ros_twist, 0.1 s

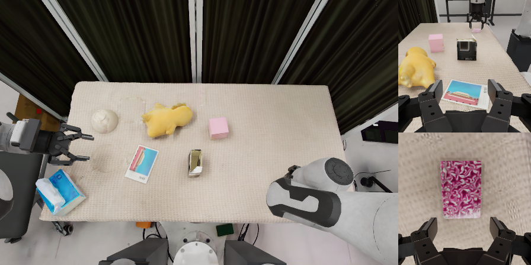R 327 -327 40, -1 1 -100, -97 25 1, 71. L 419 383 177, 0 -93 -38, -100 0 0, 60. Camera 220 7 871, 36 0 -93, 3 -100 1

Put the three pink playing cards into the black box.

right_twist: {linear: {x: 0.000, y: 0.001, z: -0.017}, angular: {x: 0.00, y: 0.00, z: 0.00}}
right_gripper: {position: 0.071}
left_twist: {linear: {x: 0.000, y: 0.000, z: 0.000}, angular: {x: 0.00, y: 0.00, z: 0.00}}
left_gripper: {position: 0.060}
